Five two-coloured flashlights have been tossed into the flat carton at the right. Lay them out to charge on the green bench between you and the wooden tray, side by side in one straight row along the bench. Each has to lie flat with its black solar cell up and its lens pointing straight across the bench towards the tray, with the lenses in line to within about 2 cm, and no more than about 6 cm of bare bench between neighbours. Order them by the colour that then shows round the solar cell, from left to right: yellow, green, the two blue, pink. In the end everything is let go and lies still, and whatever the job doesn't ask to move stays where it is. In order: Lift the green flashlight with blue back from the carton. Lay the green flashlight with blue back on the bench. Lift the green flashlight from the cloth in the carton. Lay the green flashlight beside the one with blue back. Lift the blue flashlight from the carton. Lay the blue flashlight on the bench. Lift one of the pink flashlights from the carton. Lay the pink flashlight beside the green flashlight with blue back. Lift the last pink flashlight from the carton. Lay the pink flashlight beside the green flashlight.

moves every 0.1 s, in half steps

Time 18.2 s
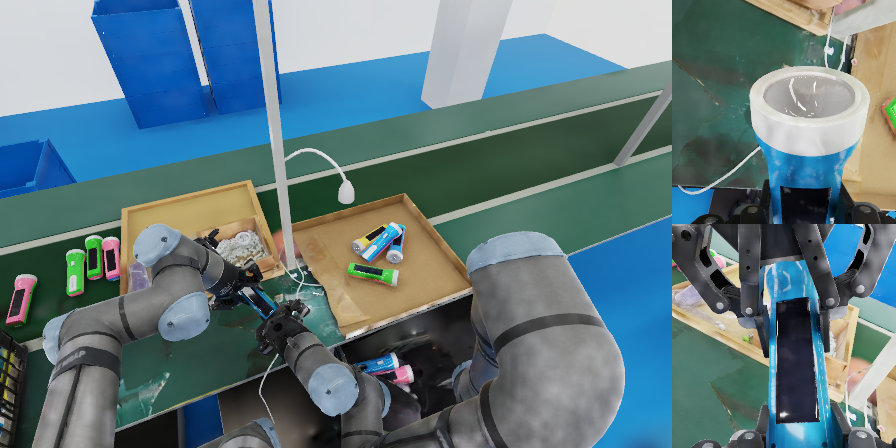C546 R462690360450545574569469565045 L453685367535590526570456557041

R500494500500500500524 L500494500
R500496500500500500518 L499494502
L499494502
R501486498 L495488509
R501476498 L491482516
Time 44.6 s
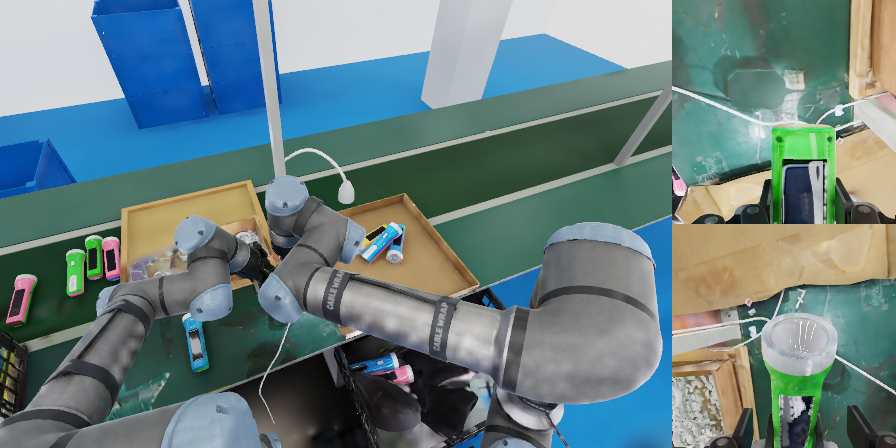C546 R472680387491596525527526407066 L462695388535588532476476594041

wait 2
L490504499498496499490
L468512496494484500490
L432526490485464499490
L389542481477442499490
L349558466469418498490
L315570448463398496490
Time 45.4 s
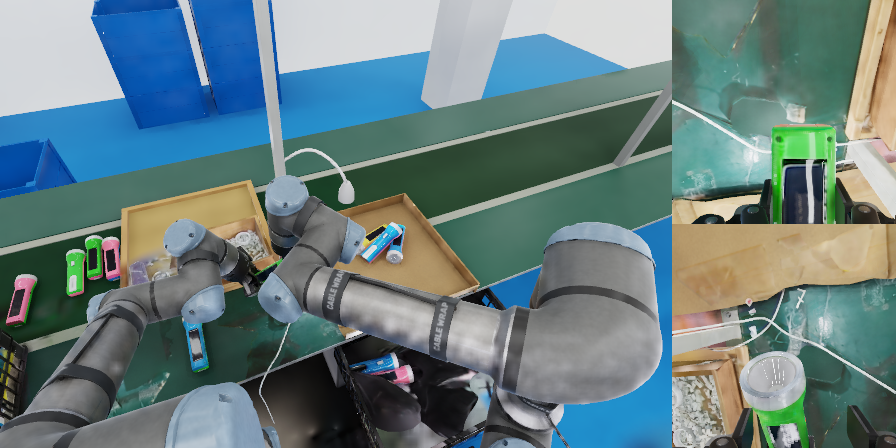C546 R472680387491596525527526407066 L450699387529590531456483588041

L290580428459380497490
L276586406457366497490
L273588384457356497490
L328568402467388498490
L338566391467386498490
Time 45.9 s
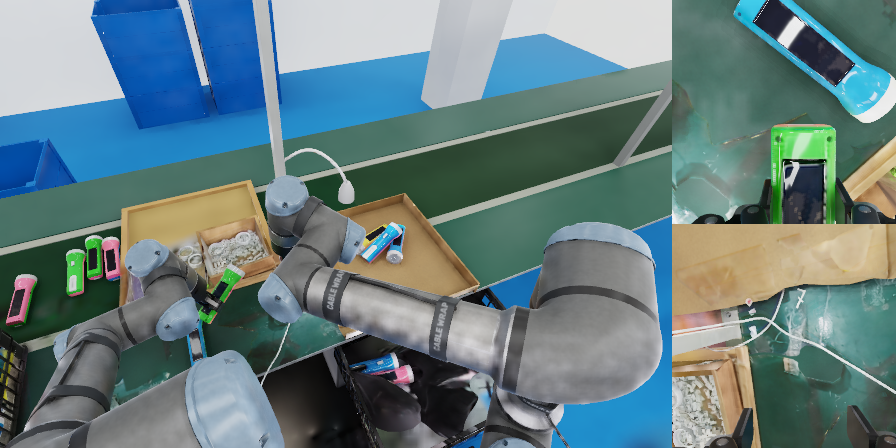C546 R472680387491596525527526407066 L418711374511596525411499545041

L347562381469386498490
L352564368469380498490
L360562360471380499490
L380554364473388500490
L406546381477406501490
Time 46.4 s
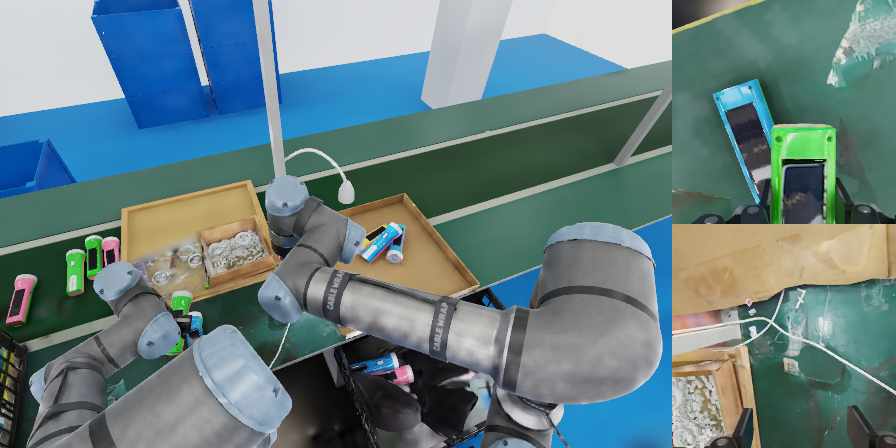C546 R472680387491596525527526407066 L398719357501599514400502492041

L435534409483430501490
L461522439489454501490
L478514463494474500490
L490508480496486499490
L495504490498494499490
